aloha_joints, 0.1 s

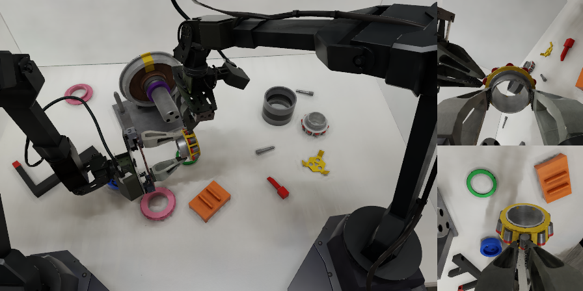R joints 37 18 6 14 69 110, 299 5 191, -18 18 -97, -96 -23 13, 5. L joints -11 38 52 64 -90 60, 276 32 140, 24 -97 -1, -48 -11 -87, 50. Camera -119 -3 715, 56 -8 -83, -15 -99 -1
[-0.200, 0.662, 0.914, 1.125, -1.566, 1.045, 0.73, 0.651, 0.310, 0.109, 0.244, 1.197, 1.916, 0.08]

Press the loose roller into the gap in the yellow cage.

[-0.199, 0.663, 0.918, 1.119, -1.571, 1.050, 0.10, 0.658, 0.325, 0.113, 0.242, 1.204, 1.919, 0.07]
